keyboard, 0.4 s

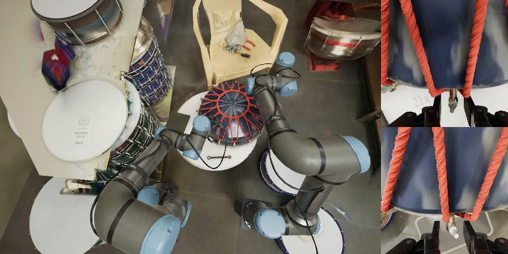R 356 1002 541, -10 99 -3, -50 -2 87, 34. L 7 1009 286, 8 99 12, 66 3 -75, 33. Camera 1541, -8 94 32, 100 8 0

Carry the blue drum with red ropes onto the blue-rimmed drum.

R> f4 x1 L> f3
